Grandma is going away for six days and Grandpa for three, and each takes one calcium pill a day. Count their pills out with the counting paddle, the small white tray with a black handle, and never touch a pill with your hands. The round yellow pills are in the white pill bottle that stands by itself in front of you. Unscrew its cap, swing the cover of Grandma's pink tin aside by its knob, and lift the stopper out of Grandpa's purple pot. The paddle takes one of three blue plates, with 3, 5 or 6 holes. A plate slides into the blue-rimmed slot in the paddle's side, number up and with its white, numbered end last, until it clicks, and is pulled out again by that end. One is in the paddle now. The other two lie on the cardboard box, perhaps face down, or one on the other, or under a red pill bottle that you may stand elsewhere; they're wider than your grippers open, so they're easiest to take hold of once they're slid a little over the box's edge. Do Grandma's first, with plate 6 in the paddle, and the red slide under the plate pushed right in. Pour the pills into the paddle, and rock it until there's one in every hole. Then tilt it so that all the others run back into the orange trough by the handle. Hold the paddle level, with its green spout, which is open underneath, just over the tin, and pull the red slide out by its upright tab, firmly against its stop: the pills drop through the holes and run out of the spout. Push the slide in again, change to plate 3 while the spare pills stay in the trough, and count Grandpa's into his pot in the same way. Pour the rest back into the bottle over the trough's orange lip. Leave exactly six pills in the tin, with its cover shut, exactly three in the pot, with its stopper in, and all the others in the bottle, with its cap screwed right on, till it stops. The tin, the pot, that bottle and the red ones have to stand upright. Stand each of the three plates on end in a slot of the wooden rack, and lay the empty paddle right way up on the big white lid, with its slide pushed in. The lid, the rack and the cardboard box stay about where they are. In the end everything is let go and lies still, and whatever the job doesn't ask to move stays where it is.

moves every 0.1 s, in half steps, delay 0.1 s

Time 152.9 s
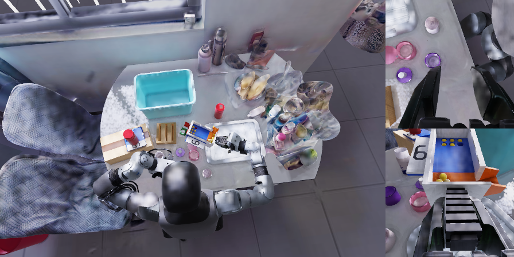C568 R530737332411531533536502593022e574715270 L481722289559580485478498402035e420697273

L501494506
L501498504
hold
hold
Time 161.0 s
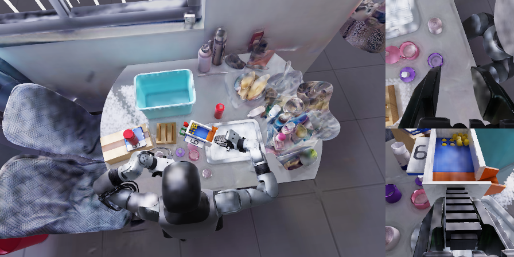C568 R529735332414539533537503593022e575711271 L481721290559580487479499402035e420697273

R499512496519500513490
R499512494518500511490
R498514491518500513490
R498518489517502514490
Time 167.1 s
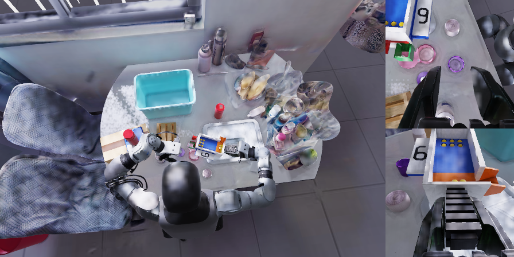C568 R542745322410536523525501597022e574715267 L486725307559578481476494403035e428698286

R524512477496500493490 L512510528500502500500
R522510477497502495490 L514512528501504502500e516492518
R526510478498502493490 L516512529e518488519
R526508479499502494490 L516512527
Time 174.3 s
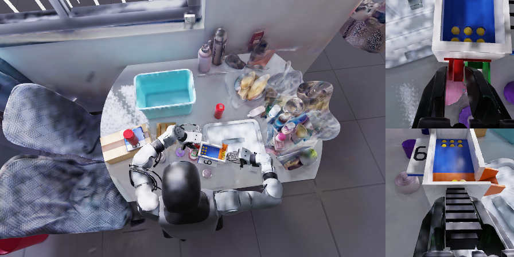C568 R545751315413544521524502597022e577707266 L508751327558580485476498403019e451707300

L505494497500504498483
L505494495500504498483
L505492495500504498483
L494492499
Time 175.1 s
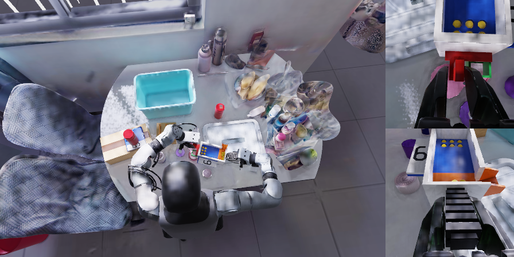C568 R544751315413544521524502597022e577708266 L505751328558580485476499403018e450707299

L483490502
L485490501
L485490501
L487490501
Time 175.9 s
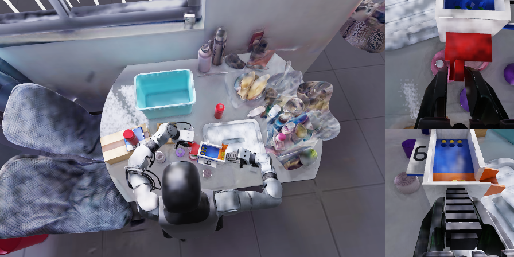C568 R544751315413544521524502597022e577708266 L499751330558580484476498403018e447707298

L492490500
L494490501
L496490501
L498490500
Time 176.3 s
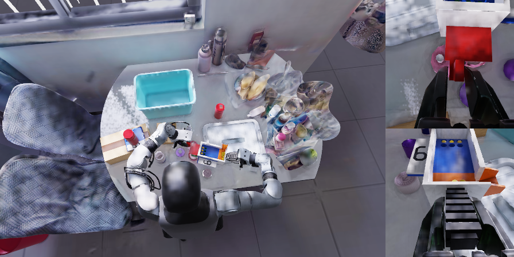C568 R544751315413544521524502597022e577708266 L497751330558580484476498403018e446706298

L496490499
L496490501
L494490501
L494490501
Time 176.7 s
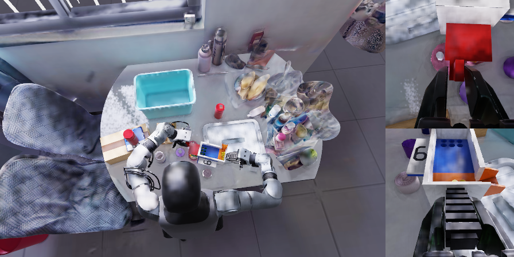C568 R544751315413544521524502597022e577708266 L496750330558580484476498403018e445706298

L491490502
L489490503
L487492503
L487492503
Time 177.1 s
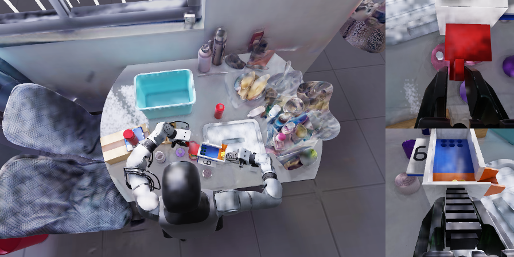C568 R544751315413544521524501597022e577708266 L496750330559579483474499403018e445706298

L489492503
L489494503
L489494503
L489494503
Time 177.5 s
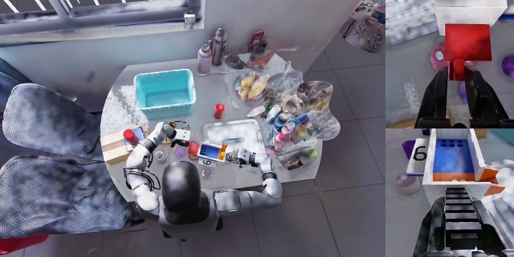C568 R544751315413544521524501597022e577708266 L495750330559579483474499403018e445706298

L489494503
L489494503
L489494503
L489494503
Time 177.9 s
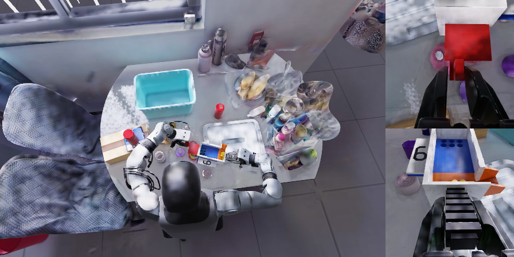C568 R544751315413544521524501597022e577708266 L495750330559579483474499404018e445706298

L489494503
R504500501 L491494504
R504500499 L491494504
R504500499 L489494503
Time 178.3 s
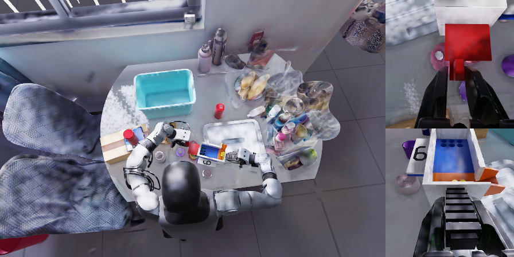C568 R544751315413544521524501597022e577708266 L495750330559579483474499404018e445706298

L489494503
R504500501 L491494504
L489494503
R504500499 L491494504
R504500499 L506496499
R504500501 L524496495
L541496491
L552494488
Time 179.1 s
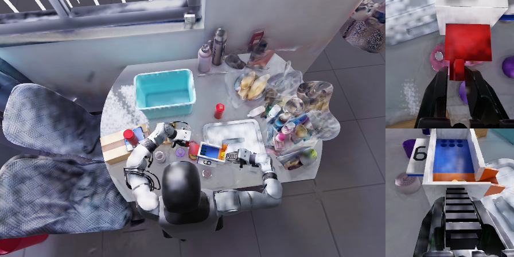C568 R544751315413544521524502597022e577708266 L497750330558579483475498403018e446707298

L552492488
L546492489
L540490489
L529490493
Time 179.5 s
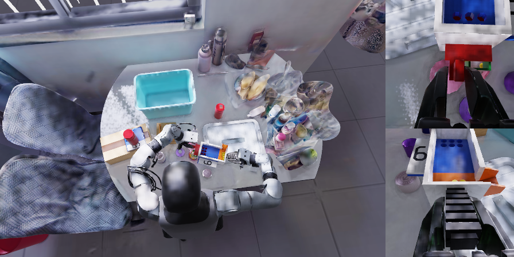C568 R545751315413545521524502597022e577708266 L504751328558580484476498403018e449707299

L524490494
L524490494
L524490494
L522490493
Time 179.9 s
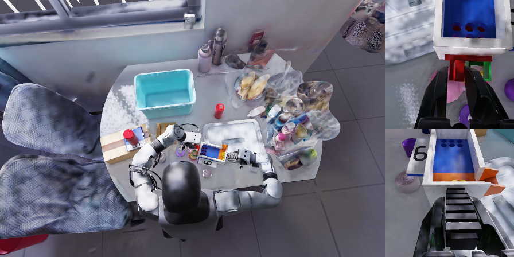C568 R545751315413545521524502597022e577708266 L507751327558580484476498403018e451707299

L522490493
L522490493
L524490494
L522488493
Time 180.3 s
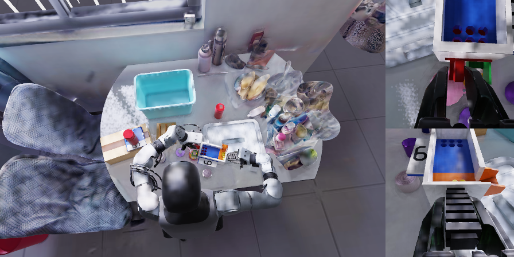C568 R545751315413545521524502597022e578707266 L508751327557581485477498403018e452707300

L521488491
R496498499 L519486490501504496490
L519486490501506496515
L519486490501506494515
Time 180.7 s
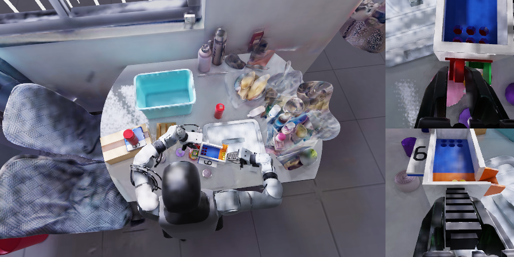C568 R545751315413546521525502597022e578707266 L508752328557581486478498402019e452707300

L519486490501506494512
R497500495 L512488495501504496500
R497500495 L511490497
R499500496 L511490497
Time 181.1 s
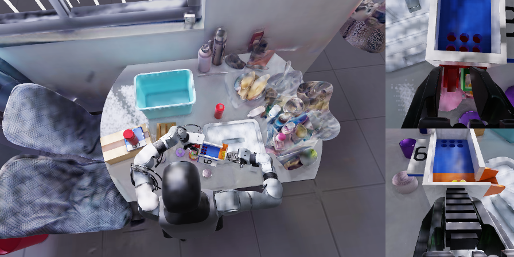C568 R545751316413545522526502597022e578707266 L510751326557581485476498403031e453707300

R499500496 L511490498
L511488497
L509488496
L509488496
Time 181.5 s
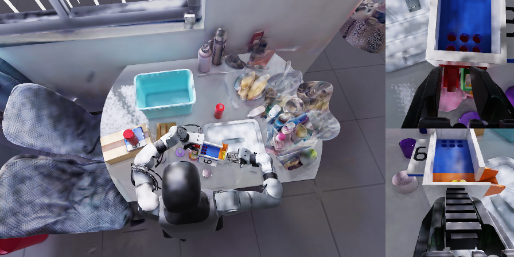C568 R545751316414545522526502597022e578707266 L510751327557581485477498403031e453707300

L509488496
L511490498
L509490498
L509490498
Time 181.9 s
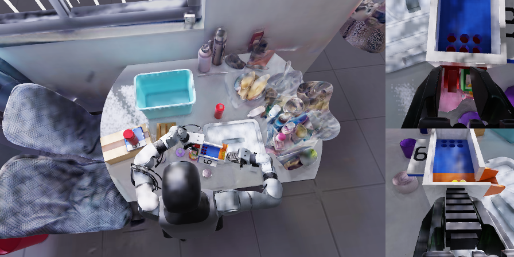C568 R545751316413545522525502597022e577707266 L510751326557581484476498403031e453707300

L509490498
L509490498
L509490498
L509490498
L509492498
L509492498
L506494499
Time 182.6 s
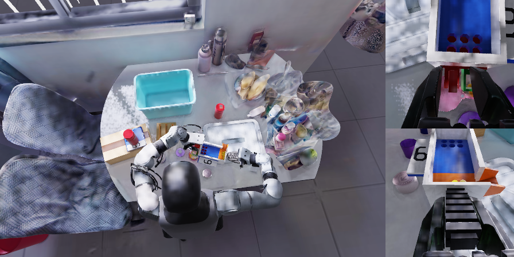C568 R545751316413545522525501597022e577708266 L510751326557581484476498403031e453707300

L504494501
L504496501
L504496501
L504496499
L504496501
L504496499
L504496501
L504496501
L504496499
L504496499
L504496499
L500484502
L495474503501502496500
L493466502
L489466502
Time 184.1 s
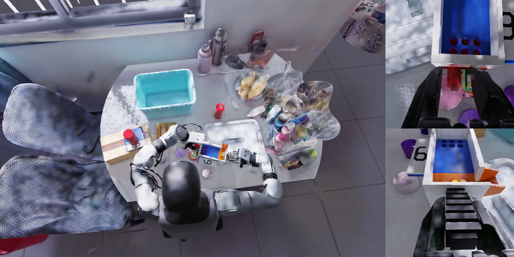C568 R545751315413544521525502597022e577708266 L510748327558580484475499403031e452706300

L485468503502500499500
L481472504
L478474505
L484478506500498500500
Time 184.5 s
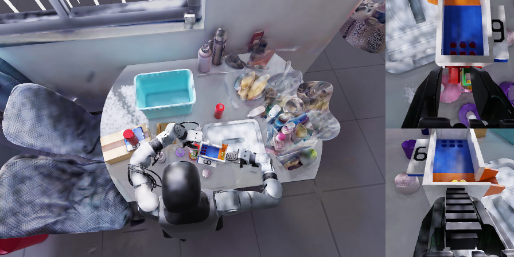C568 R544751315413544521524502597022e577708266 L508742327560579485474501404031e449703300

L482478508503500495500
L482476508509502490500
L480470507511504488500
L483472504512504486500
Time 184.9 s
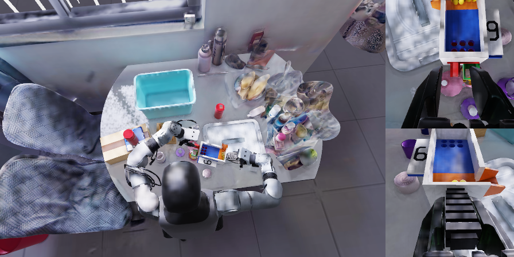C568 R545751315413544521525502597022e577708266 L506737328563577487473506404031e447701299

L485478504511502490500
R502494511500504500490 L486482505508502492500
R501488523500508500490 L486484505510502492500
R501484531501510502490 L484486506510500492500
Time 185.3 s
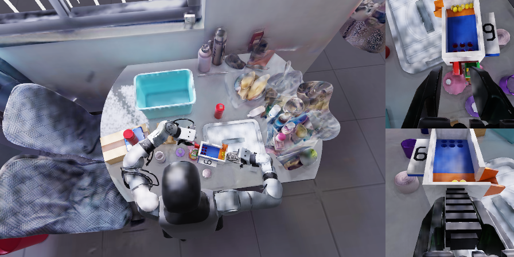C568 R545751316413545522525502597022e578707266 L504733328567573490470514406031e443701298

R498478534503512503490 L482486506510500492500
R500478535501512502490 L484486506510500492500
R499476537501512502490 L484486506510500492500
R499478531503508505490 L486490505507500496500
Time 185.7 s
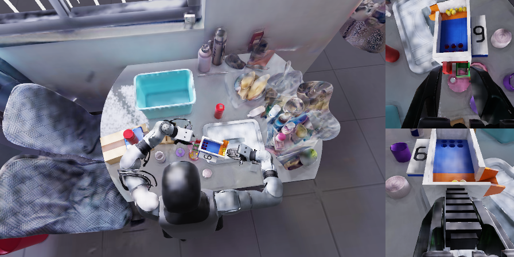C568 R545749321415546526531502595022e578706267 L502730329571570493470521407031e440701296

R498482533503510505490 L486492505507500496500
R500486535503510503490 L484494506507500496500
R498488541501514504490 L482492508509500496500
R498490541501514504490 L482490508509500496500
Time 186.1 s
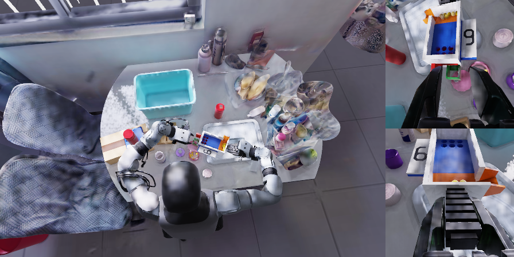C568 R545747326416545531535501594022e577706269 L501728329574567495469527409031e438701295

R497490538501514504490 L482492508509500496500
R499490537501512502490 L482492506509500496500
R499490539501512502490 L482492506509500496500
R498490533501510504490 L482496506509500498500
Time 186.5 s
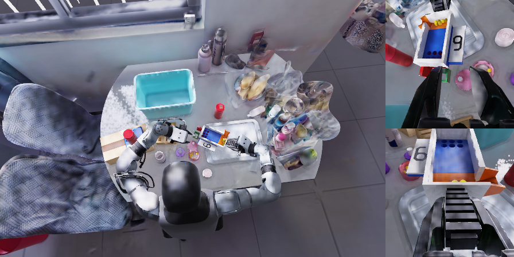C568 R545746332418544537542502591022e577707272 L499725329577564497469533411031e436701293

R493488529501508504490 L482496508509498498500
R488482526501506504490 L482496508511498498500
R483476529503506505490 L480494507511498497500e488514489
R479472528503504505490 L480494507511500497500e490514489
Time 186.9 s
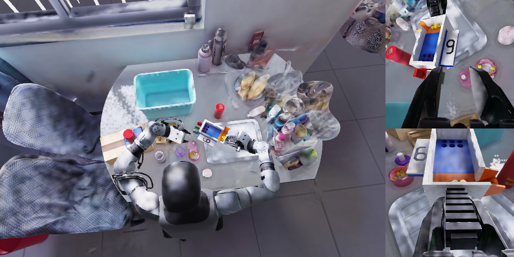C568 R544745336420544540546502589022e576707274 L498723330578562500469539413031e434702292

R480470530505504505490 L480492507511500497500
R482470531505504505490 L479492509513500497500
R483470529503504505490 L477496509511498498500
R476470515503500505490 L479496509511498498500
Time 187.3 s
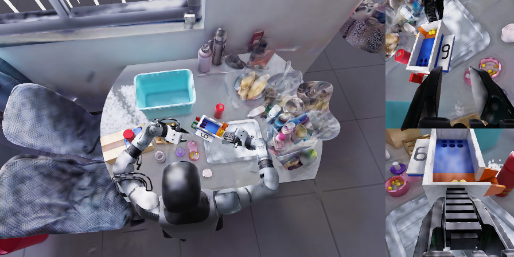C568 R542741340420542543548502588022e575706276 L496721330581559503469546417031e433703290

R473470500503494505490 L479496509511498498500
R471468493505490505490 L480498507511498498500
R471466491505490505490 L478498507511498498500
R471464491505490505490 L478498507511498498500
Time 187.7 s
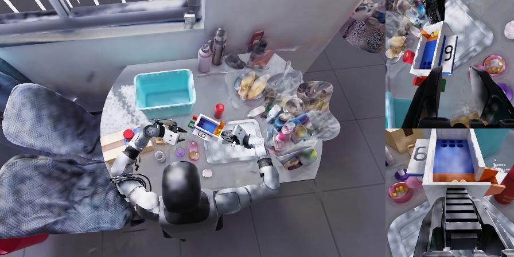C568 R538738340418542540545503589022e576705276 L494720330582557506470552421031e431704289

R473462491505490505490 L480496507511500497500
R471462493507490506490 L480496507511500497500
R476468496505492505490 L482500508508498500500
R477468494505492505490 L480502507508498500500
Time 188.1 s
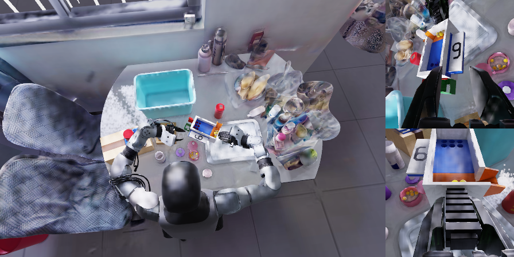C568 R534735337416541535539503592022e576703276 L492718331584553508470559425031e430704288

R477468492505492505490 L480502507508496500500
R472464487506488508490 L478500507511496498500
R470466487506488508490 L478500507511498498500
R473468485506488508490 L480500505511500498500
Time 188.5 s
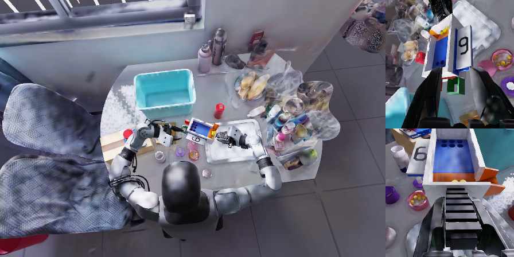C568 R530732335413539531535503594022e577701276 L490717331585551511471564429031e429705286

R473466485506486508490 L480500507511498498500
R473466485506486508490 L478502507510498500500
R480472491505490505490 L482504506508496502500
R488476499505496503490 L476500506515498497500
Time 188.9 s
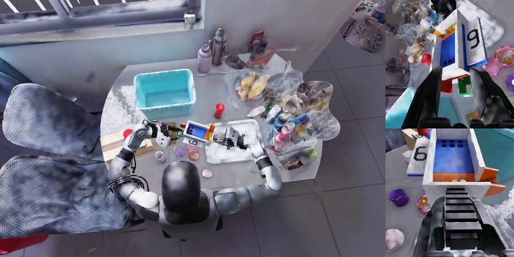C568 R527729332410537524528504596022e577701275 L488716331587548513471569434031e428705285

R493482504505500503490 L468498507524500495500
R495482505505500503490 L468496507526502496500
R495482505505500505490 L466496506530502495500
R497484505505500505490 L464496504534502494500
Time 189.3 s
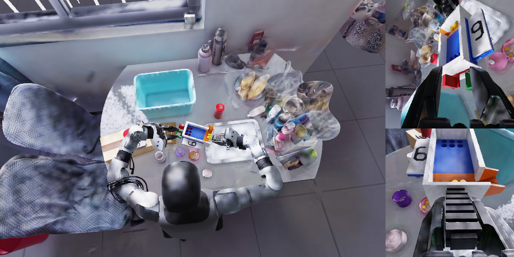C568 R526728331410537523526503596022e577700275 L485714332589542517473579444031e427707283

R497486505505500505490 L463500501541500493500
R497486505 L466502498543500494500
R496486507 L473510493543500494500e498532481
R494486507 L480514491543500494500e503538480
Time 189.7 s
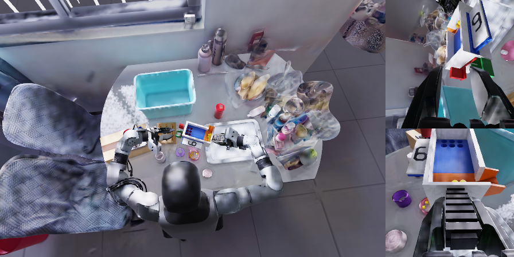C568 R526728331410537523526503596022e577700275 L480714331592531524478591465031e426710281

R495486505 L493520488538498495500
R495484505 L499522487533496498500
R495484505 L506524485527496500500
R495484505 L505520489520498501500
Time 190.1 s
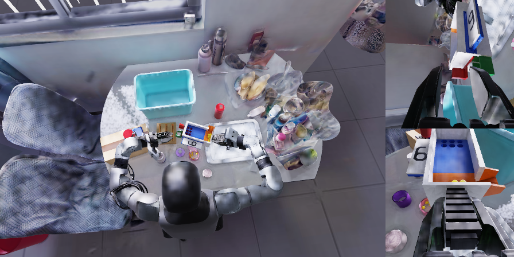C568 R526728331410537523527504596022e577700275 L480716329593520530484598486031e427717277

R497486505 L506520491514496501500
R497484505 L508522492508496502500
R495484505 L508522492503494503500
R496484507 L507520496503494503500
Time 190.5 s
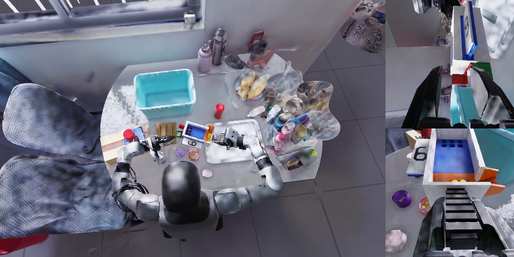C568 R526728331410537523527504596022e577700275 L482718326593515532485599496031e428721274

R497484505 L507520496503494503500
R497484505 L507520496
R496484507 L505518495501496502500
R495484505 L503518497
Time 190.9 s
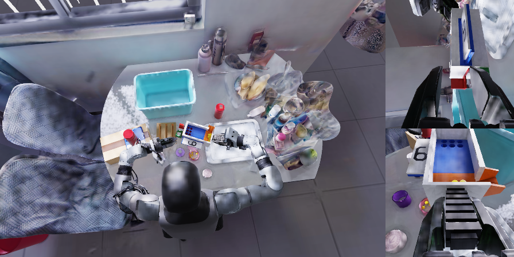C568 R526728331410537523527504596022e577700275 L484719325593514534486599499031e429724272

R494486507 L503520497500496502500
R495484505 L503520497
R495486505 L503518497500496502500
R497484505 L502516499
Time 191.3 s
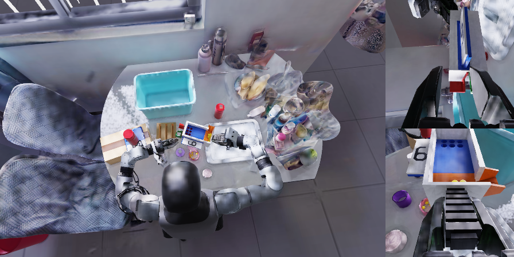C568 R526728331410537523526504596022e577700275 L486720324593512535486599501031e429725271

R495486505 L503518497500496502500
R497486505 L503518497
R497486505 L501520496500496502500
R497484505 L503518497
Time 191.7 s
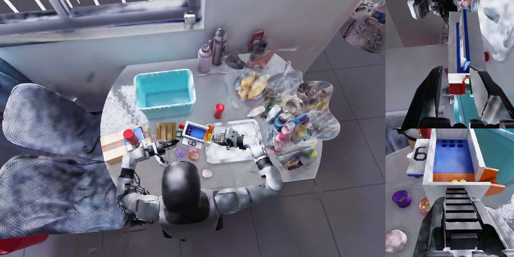C568 R526728331410537523526504596022e577700275 L487721324593511536487599503031e430727270

R497484505 L503520497
R497486505 L503518497500498502500
R496484507 L503518497
R497486505 L501518496
